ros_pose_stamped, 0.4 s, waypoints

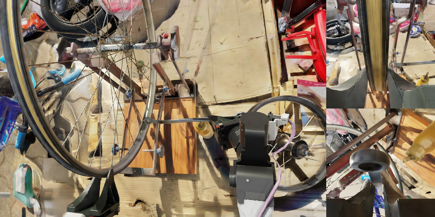R 426 -140 241, 65 36 -67, -71 -5 -71, 12. L 268 104 392, 99 -2 12, -1 -100 -3, 28. Camera 304 -209 958, 20 29 -94, 5 -96 -28
right_pose: {position: {x: 0.4259, y: -0.1403, z: 0.2408}, orientation: {x: -0.710, y: 0.575, z: -0.149, w: 0.377}}
right_gripper: {position: 0.0119}
left_pose: {position: {x: 0.2675, y: 0.1044, z: 0.3916}, orientation: {x: -0.663, y: 0.014, z: -0.749, w: 0.003}}
left_gripper: {position: 0.0282}

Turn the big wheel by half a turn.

right_pose: {position: {x: 0.4252, y: -0.1395, z: 0.2383}, orientation: {x: -0.710, y: 0.577, z: -0.146, w: 0.376}}
right_gripper: {position: 0.0000}
left_pose: {position: {x: 0.2699, y: 0.1050, z: 0.4569}, orientation: {x: -0.660, y: 0.020, z: -0.751, w: 0.006}}
left_gripper: {position: 0.0242}
